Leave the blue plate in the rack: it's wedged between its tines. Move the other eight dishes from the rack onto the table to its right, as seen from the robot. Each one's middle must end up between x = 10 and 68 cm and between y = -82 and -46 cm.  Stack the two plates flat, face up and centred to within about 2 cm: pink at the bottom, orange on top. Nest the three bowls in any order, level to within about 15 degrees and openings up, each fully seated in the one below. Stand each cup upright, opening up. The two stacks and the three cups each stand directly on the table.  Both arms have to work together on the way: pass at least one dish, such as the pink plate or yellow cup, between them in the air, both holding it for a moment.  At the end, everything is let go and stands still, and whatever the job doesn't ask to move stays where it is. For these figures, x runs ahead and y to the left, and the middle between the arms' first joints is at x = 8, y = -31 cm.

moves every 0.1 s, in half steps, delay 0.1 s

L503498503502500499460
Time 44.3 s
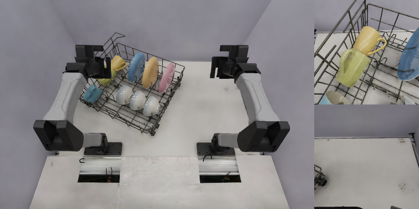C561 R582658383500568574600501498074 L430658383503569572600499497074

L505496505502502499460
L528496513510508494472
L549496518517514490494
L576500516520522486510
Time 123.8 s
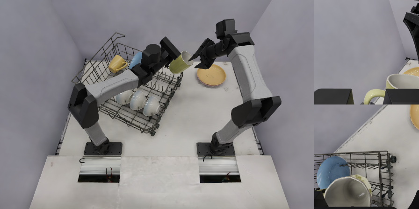C561 R544640386463577552569560461045 L520634401562506578569543441008

R493496513501502496500 L492478498
R491502512 L493480496
R493504513 L492480498
R495504511 L493480496
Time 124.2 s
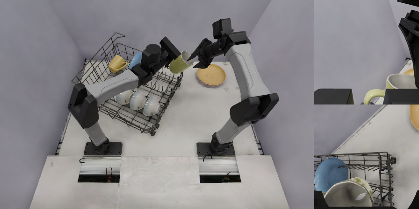C561 R543641388464578552570559460045 L520634401562506578569543441008

R495506513 L493480496
R495506511 L493480496
R494510507 L493480496
R495514505 L493480496
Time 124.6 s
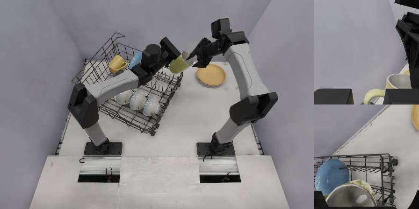C561 R542641389464577553570559461045 L520634401562506578569543441008

R498514501 L495480497
R500510502 L496484499
R502506500 L498492501
R500504500
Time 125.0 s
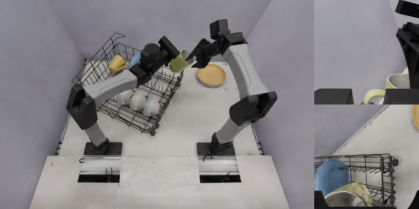C561 R541642390465577553570559460045 L519631401563504578570542442008

R500506500
R500506500
R500504498
R500506498
R502506499
R500506498
R500506498
R502506499
R502506499
R500506498
R500506498
R502506499
R502506499
R500506498
R500506498
R502506499
R500506498
R500506498
R500506498
R502506499
R500506498
R500504498
R500504498
R502504499
R502504499499500498460
R502504499499500498460
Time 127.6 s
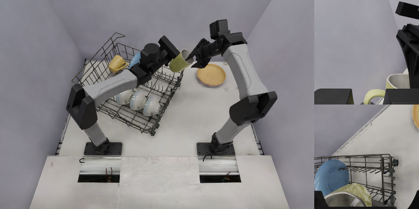C561 R541643390465577553570559460038 L519631401563503578570542442008

R500504498499498498470 L500504500
R500502498498498500492 L502506500
R504502501498500500495 L502506499
R504500501500502500495 L502506499
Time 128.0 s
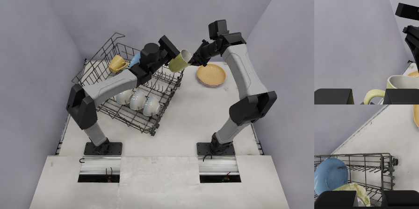C561 R540643389465578552571559461005 L519630401562503578570543443008

R504500501500502500495 L502506500
R504500501 L502506500
R506500501 L502506499
R506500501 L502506499
R504500501 L502506499
L502506499
L502506499
R504500501 L502506499
R504500501 L502506500
R501498502 L502508500496502501517
R501496502 L502510499496502501517
R499490504503500503495 L500514498495500503516
R493480503506498508500 L499530498492500506500
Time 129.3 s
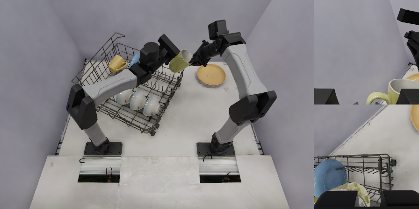C561 R541644390467579552572557460004 L519628401562501578571542443026

R489470504510496511500 L489536487491500510500
R486462505512496511500 L481536477491500510500
R486460505514496511497 L463536456491500512500
R488460505514496511497 L449538439491500512500
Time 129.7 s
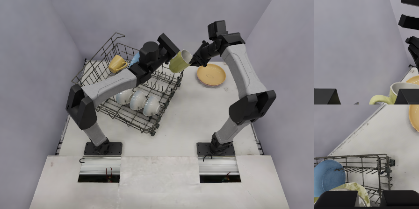C561 R541645390467579552572556459004 L518627400562500578571542443025

R501462506512502509497 L441562439485500519500
R515464508511508507497 L441584447478502524500
R541468510508518502497 L438612483467500533500
R563474511507528497497 L433634513457498541500
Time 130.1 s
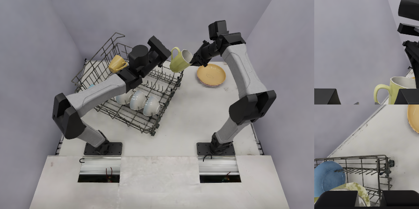C561 R543645390469579552571556457004 L510622392562498578572541444025

R560474506505526497497 L438636527457496541500
R562476500503526497497 L435622532456496539500
R561478494503526497497 L441604533455498535500
R565480493503528495497 L437598539453498532500
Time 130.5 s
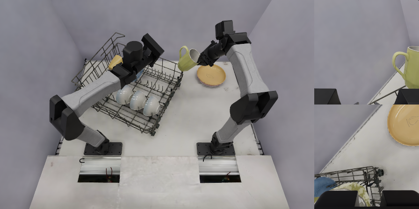C561 R555647393482583554566551444004 L499629398557515581570542442025

R549476493505522497497 L448598527458500529500
R550476489505522497497 L444606520456500531500
R552476490505522495497 L440608519454502530500
R562482488503526495497 L432604525451500532500
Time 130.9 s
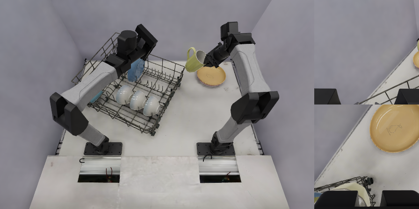C561 R563650393492585552561545435004 L490630405553524581571540442025

R552480490505520495497 L440596519457500527500
R553484486505522495497 L438600512455500526500
R553486484503522495497 L434604509452502528500
R559490483501526494497 L426604515448502527500
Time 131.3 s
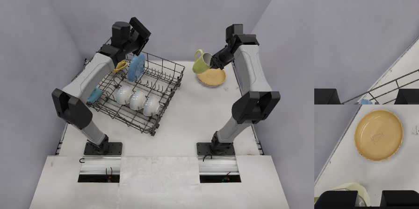C561 R573654392503588548555539426004 L480632412548536580571538441025

R548482489505520495497 L438600508455502524500
R550488487504522493497 L436608501451502523500
R551496483502522492497 L437614495447504523500
R560502479500526492497 L430614502446504520500
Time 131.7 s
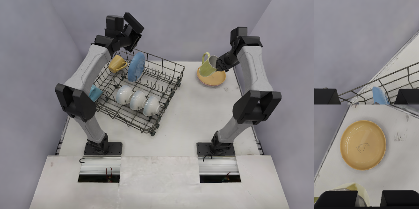C561 R582657390512590543547533418004 L470636418542547577571536439025

R549492483503520495497 L442606494453504518500
R552492481502522492497 L442618486449504517500
R554494480502524490497 L447624481447506514500
R559502475498526489497 L446626487446506512500
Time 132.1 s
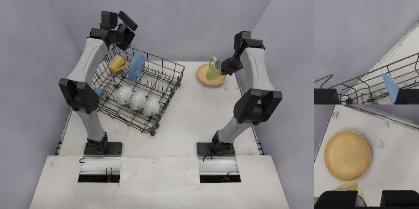C561 R591662388521591535538525411004 L460641423538558572571532437025

R569506467496530489497 L440638484442506511500
R572504466497530487497 L437644479440504510500
R570504463495530486497 L443646470438506508500
R569504459495532485497 L453646464439506504500
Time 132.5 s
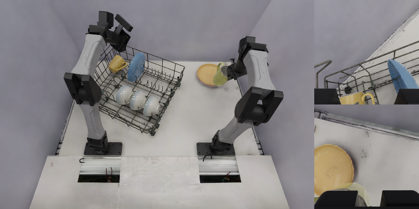C561 R601668382530592524525517405004 L451652427535570563571524434025

R572502457495532485497 L458642461442506501500
R565502458495530485497 L463630458447504500500
R565506460497528485497 L473626465453504499500
R560510463499526485497 L484616472459504499500
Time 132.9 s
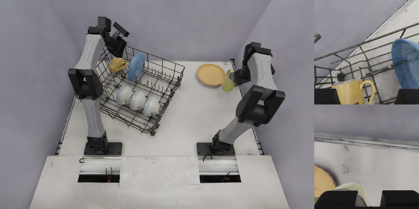C561 R612673376539591511510508401004 L444667427534580550572512432025

R545504476501520488497 L494596474466506498500
R533504489507514489497 L502584474472506497500
R522504503511508490497 L504572472476506498500
R518512504510504492497 L505566470478504499500
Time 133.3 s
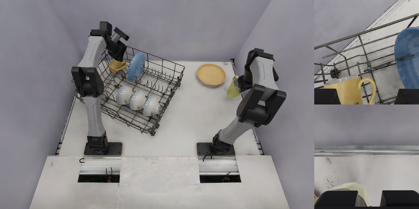C561 R618678370543590501500502400004 L443675428534583544572507431025

R512506503510502494497 L505566470478504499500
R511496507510502492497 L503568468475504500500
R512486511512502493497 L502564466475504500500
R510480511512500493497 L504560466476504498500
